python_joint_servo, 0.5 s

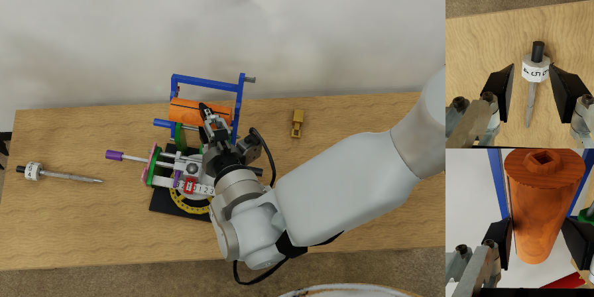R joints 47 81 -106 113 -99 35 -72, 536 61 465, 90 27 -34, -38 10 -92, 48. L joints -7 -41 21 -45 -159 17 -88, 531 514 321, -4 -7 -100, 99 -13 -4, 37. Camera 129 45 1214, 41 -3 -91, -6 -100 0
right.servo_j([0.819, 1.410, -1.852, 1.969, -1.733, 0.616, -1.257])
right.gripper.move(0.048)
left.servo_j([-0.130, -0.717, 0.370, -0.787, -2.782, 0.297, -1.528])
left.gripper.move(0.037)

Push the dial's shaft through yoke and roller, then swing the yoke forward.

right.servo_j([0.821, 1.412, -1.854, 1.969, -1.731, 0.614, -1.258])
right.gripper.move(0.003)
left.servo_j([-0.131, -0.758, 0.370, -0.685, -2.792, 0.391, -1.482])
left.gripper.move(0.036)
